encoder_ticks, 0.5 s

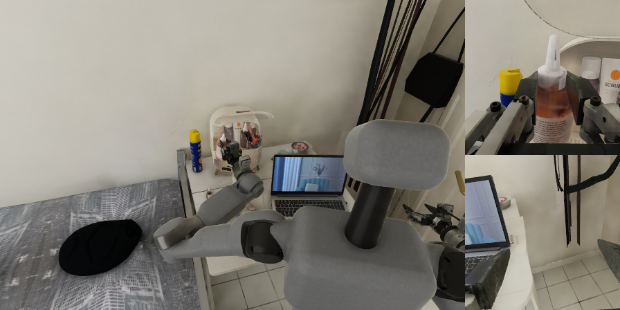R joints -98 65 73 133 39 -35 -25, 416 -338 215, 92 25 -29, 25 -97 -3, 88. L joints 46 -32 -2 -117 -50 4 -71, 569 463 300, 82 57 9, 57 -82 0, 26. Camera -441 213 1046, 77 16 -62, 20 -98 0
930,2791,2881,3566,2486,1653,1759,88,2566,1681,2028,719,1474,2090,1241,26

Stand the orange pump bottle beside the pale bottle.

930,2791,2881,3566,2486,1653,1759,88,2763,1755,2021,844,1403,1871,1517,14
